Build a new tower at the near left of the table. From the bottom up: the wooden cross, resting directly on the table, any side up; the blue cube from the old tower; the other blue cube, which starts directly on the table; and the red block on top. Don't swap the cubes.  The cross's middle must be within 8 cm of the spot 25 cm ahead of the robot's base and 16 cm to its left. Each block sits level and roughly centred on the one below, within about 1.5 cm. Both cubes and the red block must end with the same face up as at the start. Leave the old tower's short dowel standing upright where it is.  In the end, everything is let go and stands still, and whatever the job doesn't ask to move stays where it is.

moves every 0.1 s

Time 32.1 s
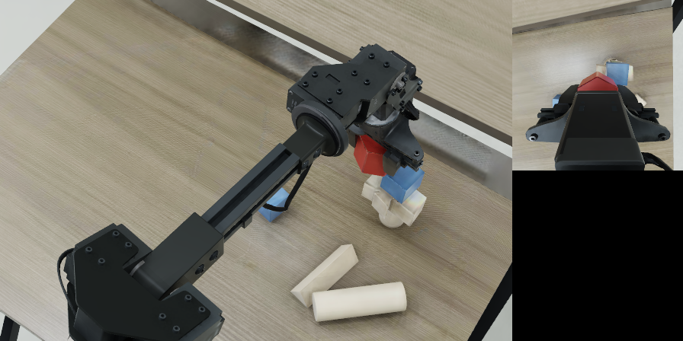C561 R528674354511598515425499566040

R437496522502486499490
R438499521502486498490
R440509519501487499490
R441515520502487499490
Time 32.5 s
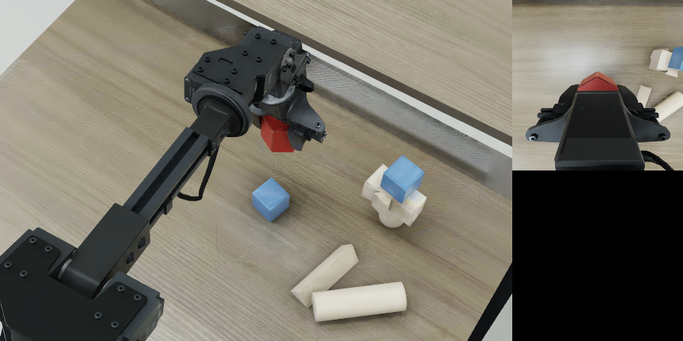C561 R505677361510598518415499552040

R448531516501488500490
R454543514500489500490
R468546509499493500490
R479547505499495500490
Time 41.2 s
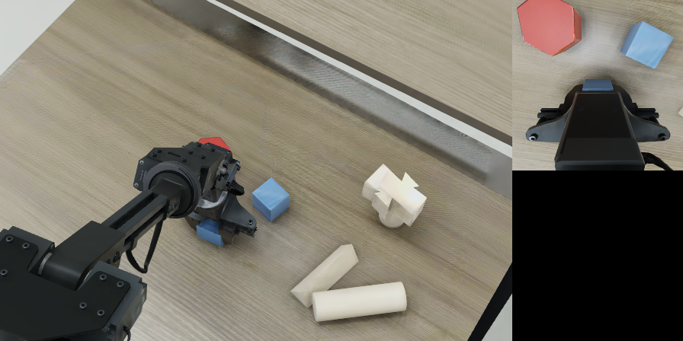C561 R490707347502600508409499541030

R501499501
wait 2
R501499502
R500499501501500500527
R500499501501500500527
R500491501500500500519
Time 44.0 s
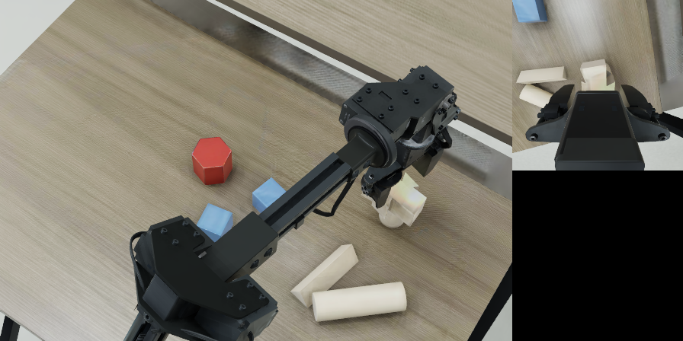C561 R537686349500600501421501439056

hold
R500505500
R501511500
R501518500
R501523500500499500500
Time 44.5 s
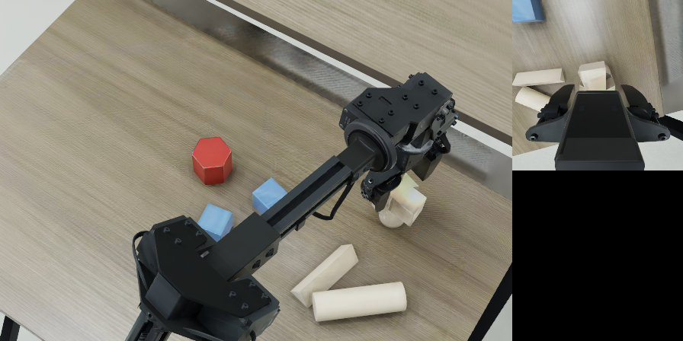C561 R537690349500600501421500439056

R501521497
R502517496
R501507499
R500499502
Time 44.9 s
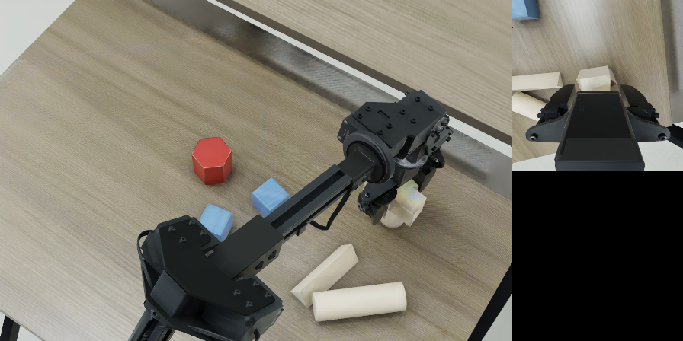C561 R537695349499600500421499438056

R500498502
hold
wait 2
R500500501500500499477
R500499501500500499477
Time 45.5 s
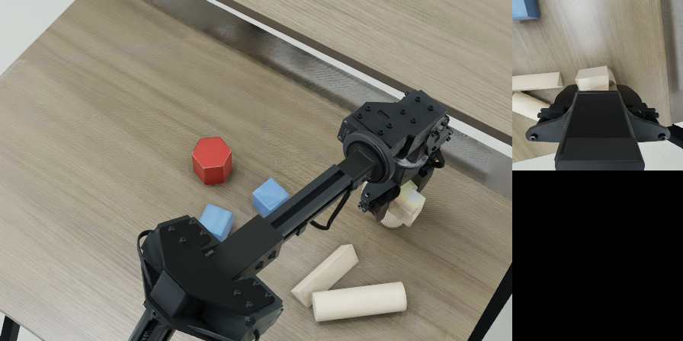C561 R537695349499600500421499438046

R500499500501500500486
R501499500501500500488
R501499500500500499488
R500499500500500499488
R497491502500499500490
R494483504
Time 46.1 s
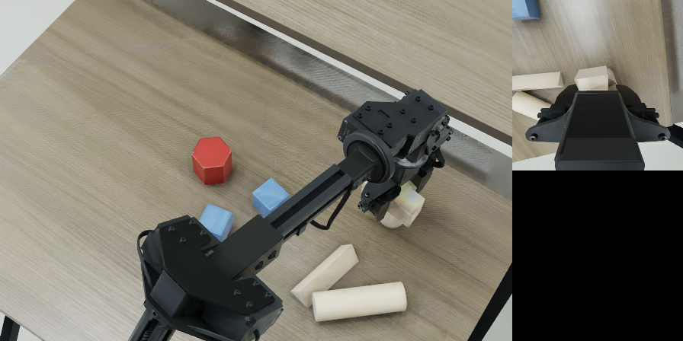C561 R537695349499600500421499438045

R481483502500506500490
R469486500501513499490
R453487500502517498490
R444488501502520498490
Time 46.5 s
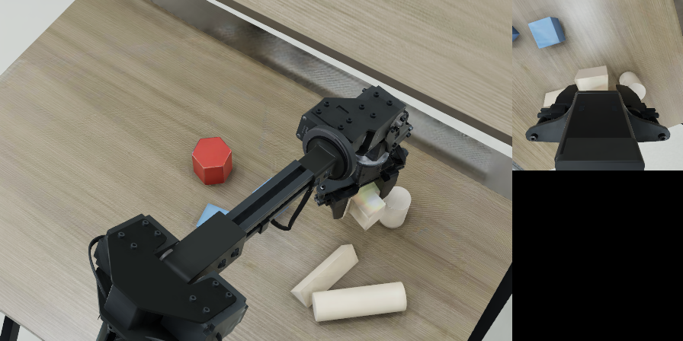C561 R523692347497600498409497458045

R439489501502520498490
R439490501503519498490
R439493501503519499490
R438495500502519499490
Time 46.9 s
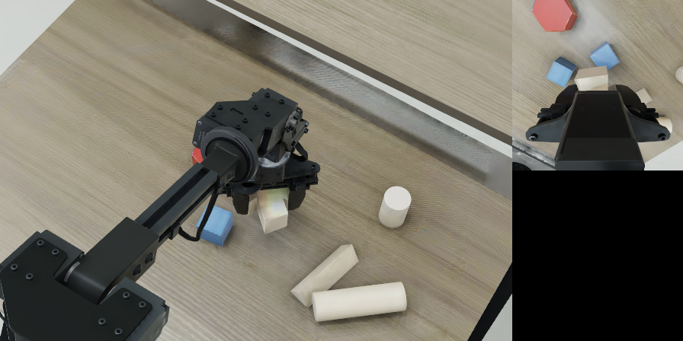C561 R500691347498600499400498492045

R437498500502519499490
R437499500502519499490
R439504499502518499490
R439508499502517500490
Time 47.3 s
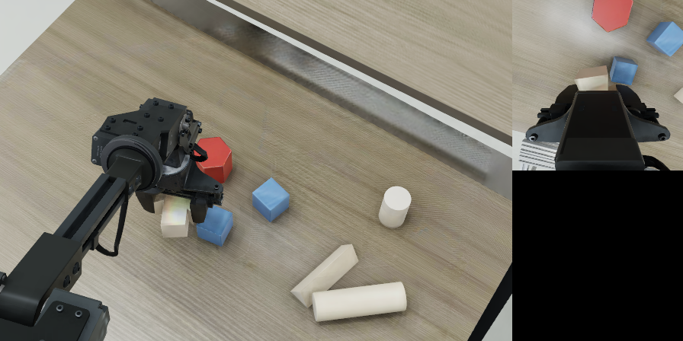C561 R477693346498600500403498525045

R445516498501514500490
R451522498501512500490
R469526498501507500490
R483528499500501500490
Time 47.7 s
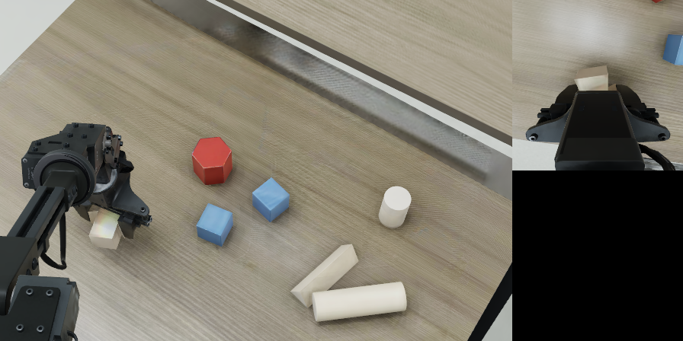C561 R462700346498600503408497539045

R491524497
R494518497498500500490
R499508499
R501500502501501500490
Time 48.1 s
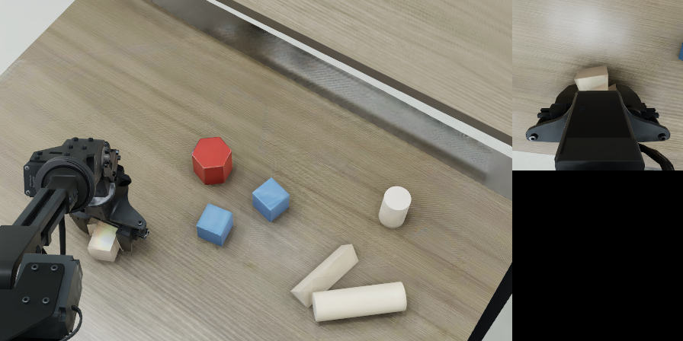C561 R461707346498600501409498540045

hold
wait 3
R500501500501501500514
R500500501501501500512
R500491500500499500509
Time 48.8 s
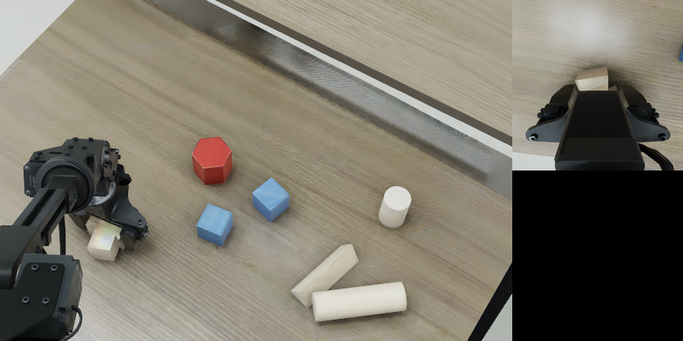C561 R461706346498600502409497541055

R500483499
R505475498
R510469501
R529476502
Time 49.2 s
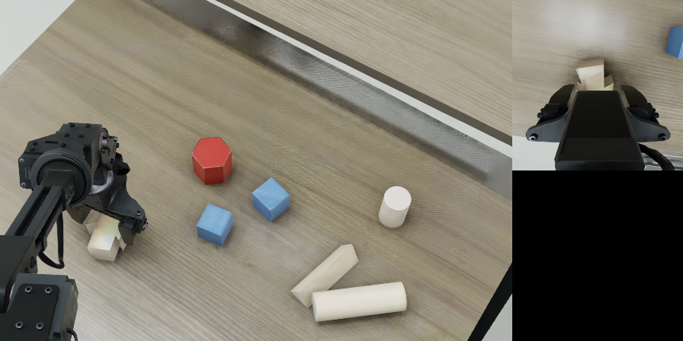C561 R461700345498600499409498540055

R545485502
R553493501
R554498501499502500500
R545503500
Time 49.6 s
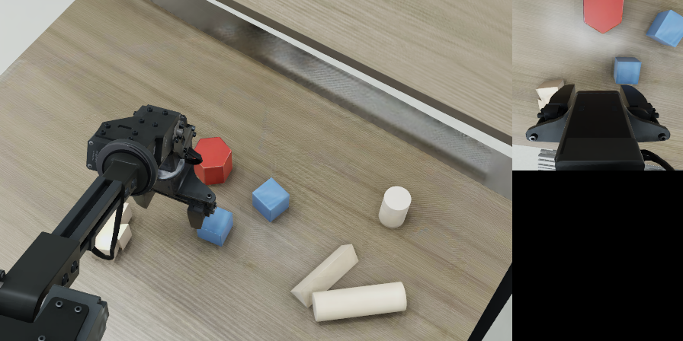C561 R481695347499600503408498538055

R536508499499502500500
R524509499
R516509500
R506505500
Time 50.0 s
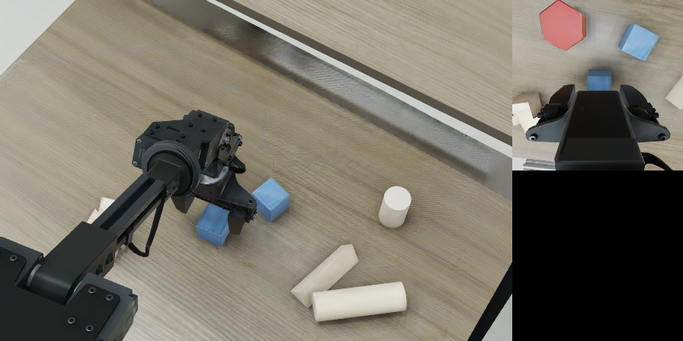C561 R489698347498600501408498540055

R499501499
hold
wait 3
R500505500
R500510499
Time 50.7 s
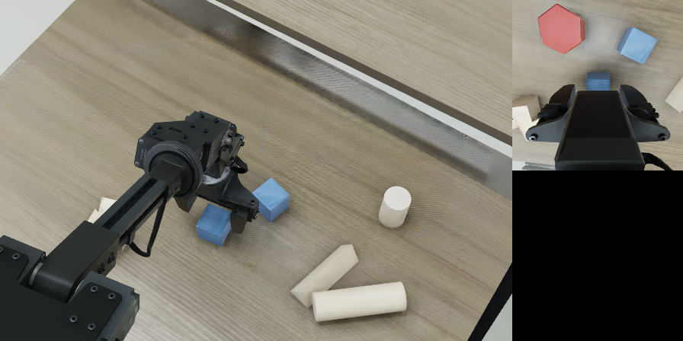C561 R490699348499600503409498540055

R499516498
R500521498
R499520496497499501500
R498516495497499501500
